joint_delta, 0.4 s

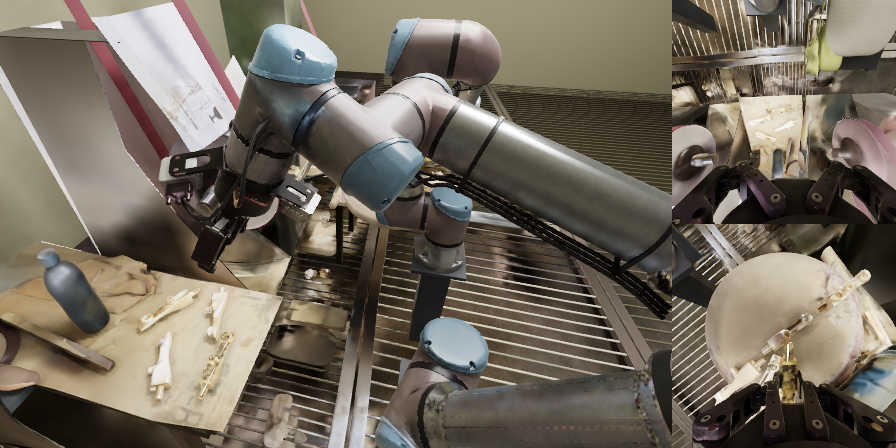R joints -2 -89 125 -125 -90 37, 124 -658 97, 0 0 -100, 79 -61 0, 28. L joints 71 -126 111 -102 -81 -14, 376 290 416, 47 1 -88, 2 100 2, 88. Camera 112 627 768, 20 -76 -62, -97 -24 -1

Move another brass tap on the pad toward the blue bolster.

R480563432502502790472 L500500500500500500501
